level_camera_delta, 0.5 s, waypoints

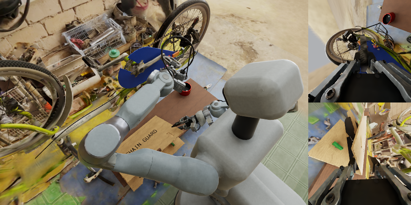R 127 1165 560, -89 41 -22, -46 -85 26, 35. L 99 763 737, 24 47 85, -41 84 -35, 16. Camera 1436, 0 84 55, 100 0 0

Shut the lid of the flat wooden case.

R522553477538479495499 L483579491505499494484
